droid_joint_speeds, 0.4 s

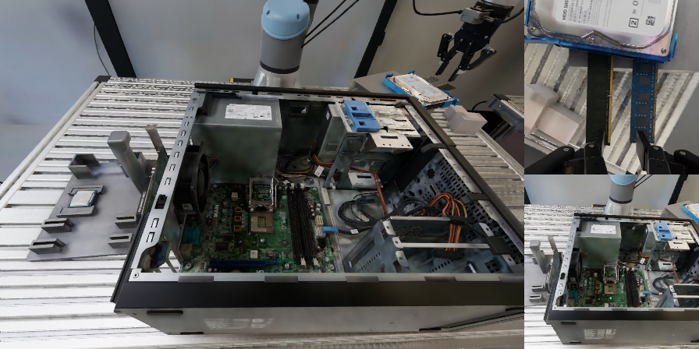R joints 162 -81 116 -124 -91 -42, 503 -26 107, 0 0 -100, -41 91 0, 38. Camera -107 -668 385, 9 65 -75, 100 -5 7

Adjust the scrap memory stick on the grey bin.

[-0.04, 0.12, 0.00, -0.11, 0.00, -0.04, 0.57]
